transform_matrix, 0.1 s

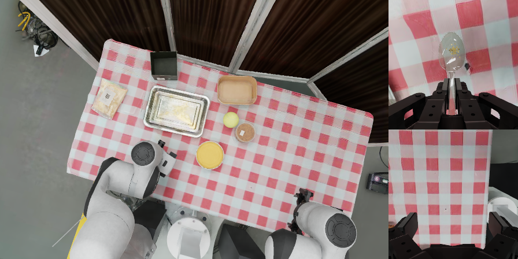R 325 -245 292, -1 -2 -100, -100 -2 1, 85. L 361 259 86, 0 0 -100, -97 22 0, 7. Camera 379 113 1309, 10 3 -99, 29 -96 0
right matrix: 0.018 -1.000 -0.014 0.325 -1.000 -0.018 -0.018 -0.245 0.018 0.014 -1.000 0.292; gripper: 0.085
left matrix: -0.223 -0.975 0.001 0.361 -0.975 0.223 0.001 0.259 -0.001 -0.001 -1.000 0.086; gripper: 0.007

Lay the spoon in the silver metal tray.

left matrix: -0.225 -0.974 0.000 0.367 -0.974 0.225 0.000 0.257 0.000 0.000 -1.000 0.085; gripper: 0.000
